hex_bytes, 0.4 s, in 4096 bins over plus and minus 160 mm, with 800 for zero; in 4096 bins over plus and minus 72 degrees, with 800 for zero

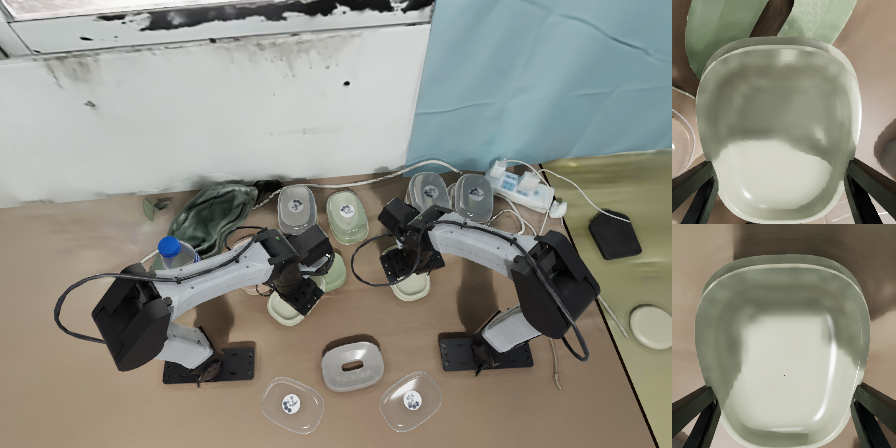R 162 921 350, -2 100 2, 95 1 31, 88. L -104 892 285, 3 100 2, 79 -1 -61, 87. Camera 973, -1 89 46, 100 1 0

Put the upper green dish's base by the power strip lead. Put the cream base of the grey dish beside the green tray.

65B9AA8CE7E17B972928E817ABE9768037B8A7429F
